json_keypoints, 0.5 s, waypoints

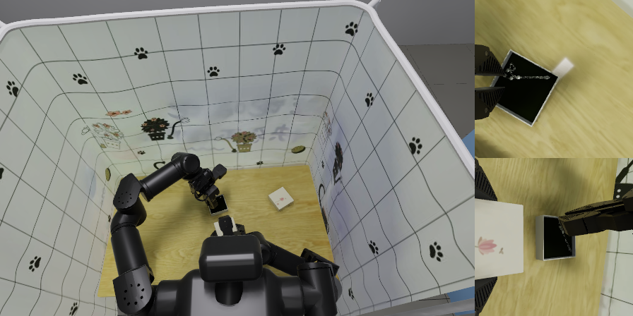R 323 15 61, 62 17 -77, 27 -96 0, 89. L 447 83 60, 1 0 -100, -71 -70 -1, 15. Camera -106 -13 1285, 55 -3 -84, -4 -100 0
{"right": {"points": [248.6, -5.6, 152.6, 308.2, 67.4, 60.5, 337.3, -37.4, 60.5]}, "left": {"points": [445.6, 82.6, 179.8, 434.9, 70.5, 59.6, 459.6, 94.8, 60.0]}}

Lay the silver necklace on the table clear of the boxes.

{"right": {"points": [248.7, -5.7, 152.6, 309.5, 63.3, 60.6, 336.2, -33.4, 60.5]}, "left": {"points": [474.4, 61.7, 161.7, 463.4, 49.4, 41.6, 487.6, 73.3, 41.7]}}
